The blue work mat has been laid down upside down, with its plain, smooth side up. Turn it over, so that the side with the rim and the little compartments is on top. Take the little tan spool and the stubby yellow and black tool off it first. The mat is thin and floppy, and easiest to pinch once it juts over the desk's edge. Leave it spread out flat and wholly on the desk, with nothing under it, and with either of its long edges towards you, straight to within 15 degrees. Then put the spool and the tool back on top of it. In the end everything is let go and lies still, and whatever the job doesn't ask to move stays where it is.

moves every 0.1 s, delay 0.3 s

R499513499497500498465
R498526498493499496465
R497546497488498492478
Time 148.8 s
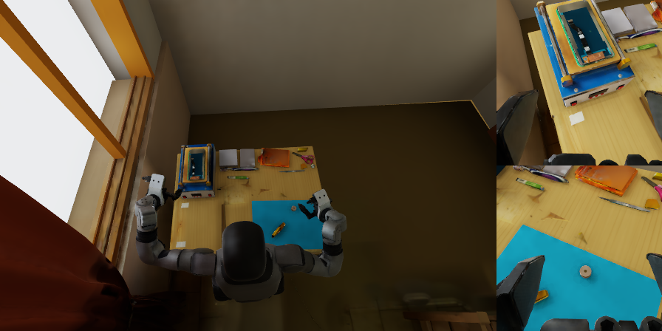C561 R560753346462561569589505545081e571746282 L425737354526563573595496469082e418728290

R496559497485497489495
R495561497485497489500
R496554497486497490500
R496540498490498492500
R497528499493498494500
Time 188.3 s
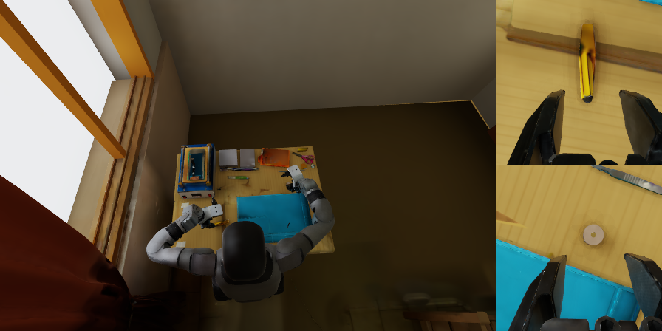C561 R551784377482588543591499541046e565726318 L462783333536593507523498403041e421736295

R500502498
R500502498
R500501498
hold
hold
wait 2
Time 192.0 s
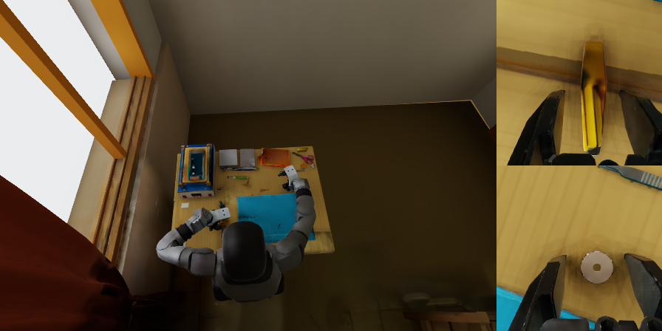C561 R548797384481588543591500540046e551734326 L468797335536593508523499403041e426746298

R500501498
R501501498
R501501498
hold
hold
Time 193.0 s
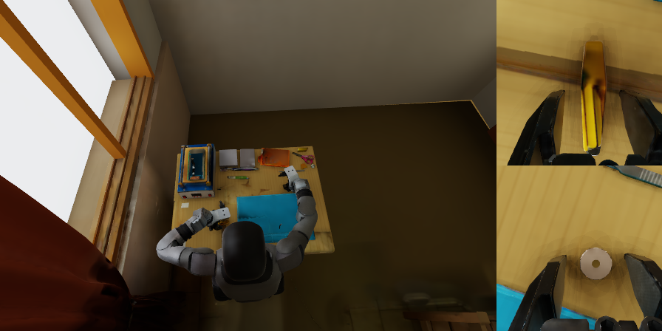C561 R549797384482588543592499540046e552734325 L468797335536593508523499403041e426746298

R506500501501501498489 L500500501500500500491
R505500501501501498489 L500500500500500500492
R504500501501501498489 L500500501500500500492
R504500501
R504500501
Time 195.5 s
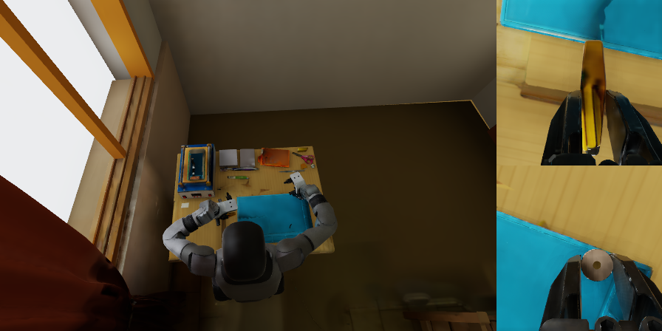C561 R555790367484592537590499543022e568727313 L480785341538592509522501402017e433744309

R488506496507495504490 L535511521
R491509507507497503490 L518518516
R496510510506498501490 L511519511
R499507512506499500490 L504518507
R500505511505500500490 L503515503
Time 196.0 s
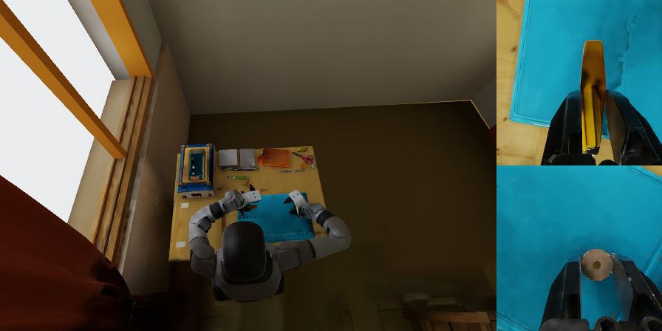C561 R551793349475591534584503554022e575723301 L502788350536593506523497403017e454745321

R500500510505500500490 L503511503
R500499510505500500490 L503508502
R500499510505500500490 L503503502
R500499510505500499490 L503501501
R500499510505501499490 L502500501
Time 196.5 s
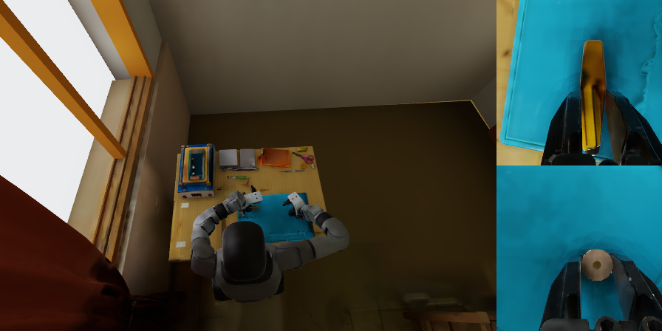C561 R550797349473590534583504555022e575726302 L502796352535593507525498403017e457748320

R500498510505501499490 L503500501
R500498510505501499490 L503500501
R500498510505501499490 L502500501
R500499510505501499490 L502500500
R500499510505501499490 L502500501
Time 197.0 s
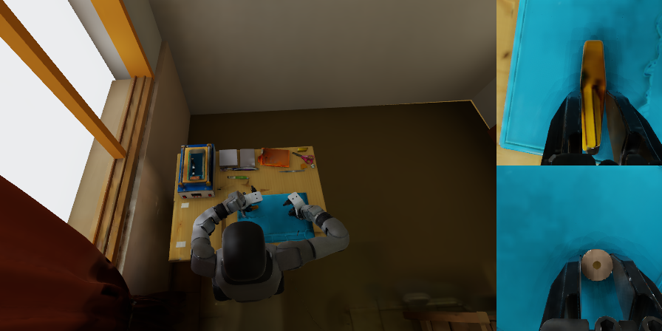C561 R550797349472590534583504556022e575726301 L502796352535593507524498403017e457748320

R500498510505501499490 L503500500
R500498510505501499490 L503500500
R499498510505501499490 L502500500
R499498510505501499490 L502500500
R500498510504501499490 L503500501
R500499506504501499525 L503500501501501500524
R500499503504501499525 L502500500501501500524
R502485501505501499518 L500488501502501500517
R509472503505502497505 L497476502
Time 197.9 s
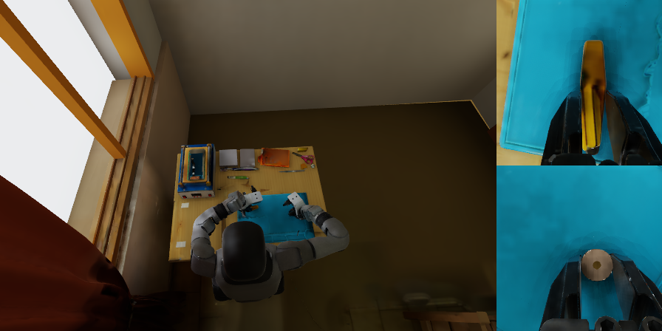C561 R550797349472590534583504556025e575725301 L502796352535593507524498403019e457748320

R507457497503501499500 L488461495
R498448498504499503500 L482452490
R498455499504499503500 L475456485499501497500
R493467500504498504500 L477463482499503497500
R493480505504498504500 L481473486499502497500
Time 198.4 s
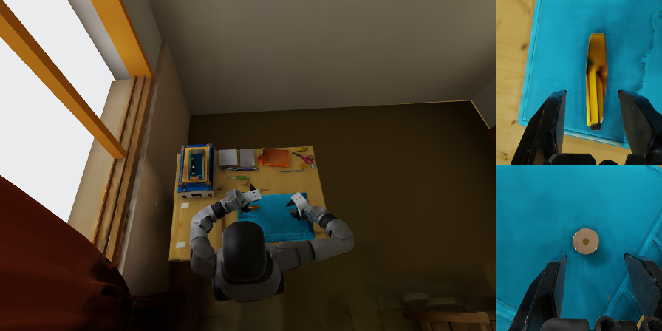C561 R555789346478591536584499554045e576718298 L498789352533594510525501403039e454745321

R494487508505499503500 L489479488499503497500
R494491510505499502500 L498486493500502497500
R495491510505499502500 L500491497
R497492509504499501500 L503494499
R497492509504500501500 L503495499
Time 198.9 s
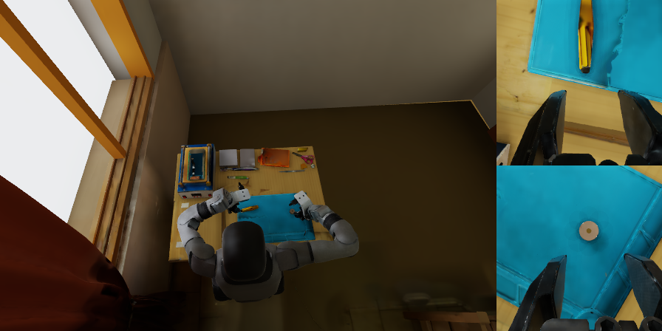C561 R555780343476590535584501554045e576710294 L488778347534594509525500403039e443740320

R498494507504500501500 L503495499
R498496505 L503495499
R499498503 L502496500
L502497500
hold
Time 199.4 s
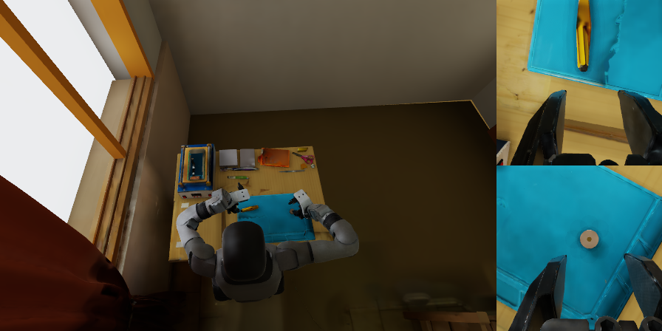C561 R554779345474589538584501555045e576710294 L488776347535593509524500403039e443739320

hold
hold
hold
hold
hold
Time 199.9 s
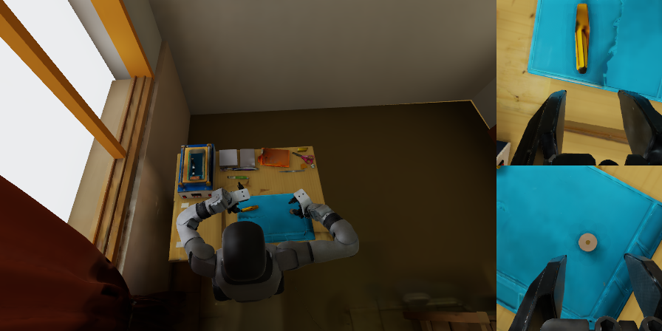C561 R554778346474588539584500555045e576709294 L489776347536593509524500403039e443739320

hold
hold
hold
hold
hold
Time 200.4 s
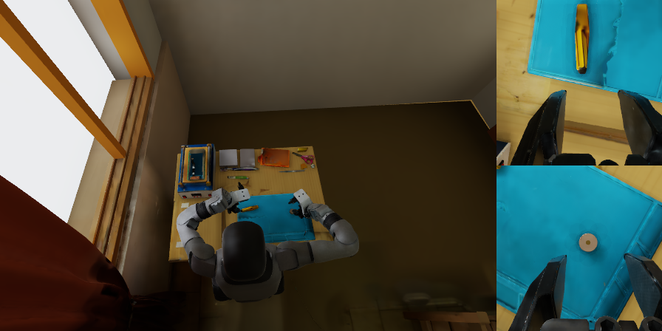C561 R554778346474588539584500555045e576709294 L489776347536593509524500403039e443739320

hold
hold
hold
hold
hold
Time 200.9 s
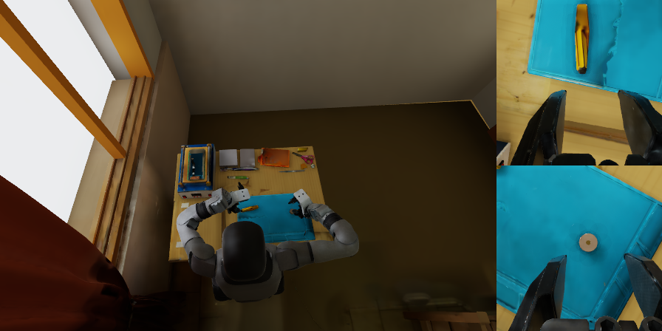C561 R554778346474588539584500555045e576709294 L489776347536593509524500403039e443739320

done
